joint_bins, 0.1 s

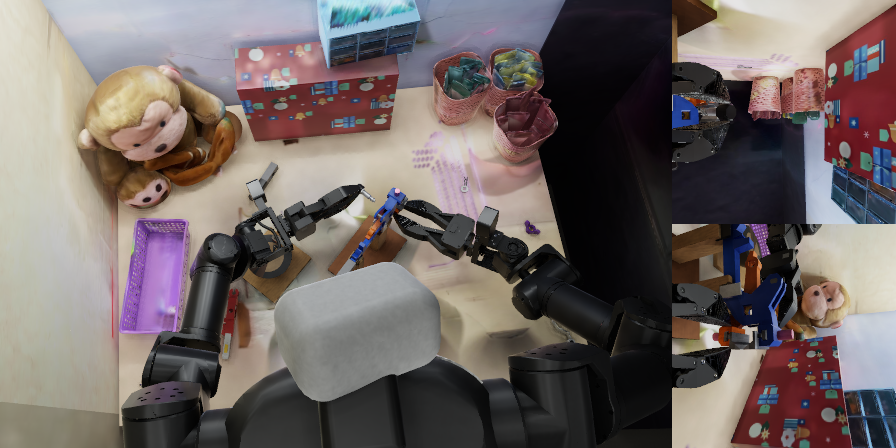R joints -22 -54 66 -78 -54 -33 24, 455 -154 116, 59 78 -18, 79 -61 -9, 24. L joints -24 10 -16 -58 80 53 -29, 503 -58 143, 41 -91 -1, -4 -3 100, 20. Camera 6 15 1266, 35 -2 -93, -10 -99 -2

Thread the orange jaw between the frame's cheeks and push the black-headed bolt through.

128 128 128 128 128 128 128 0 135 127 131 118 133 127 138 0
